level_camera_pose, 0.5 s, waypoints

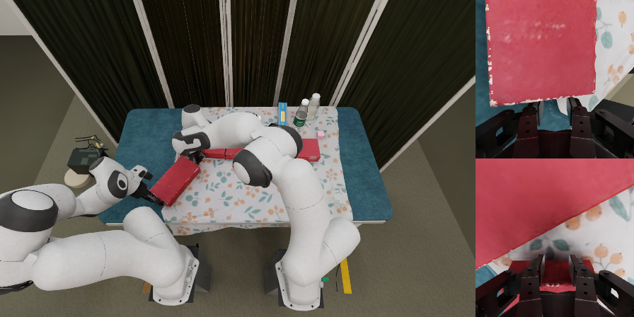R -222 1059 638, -11 98 -15, 83 1 -55, 31. L -366 1062 417, 45 88 -11, 75 -45 -49, 29. Camera 1103, 0 85 52, 100 0 0
R445765409489598485583501445031 L409766354545588489575455451029

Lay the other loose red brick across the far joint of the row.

R442752407488598486576500435031 L401752361544589485568457441029
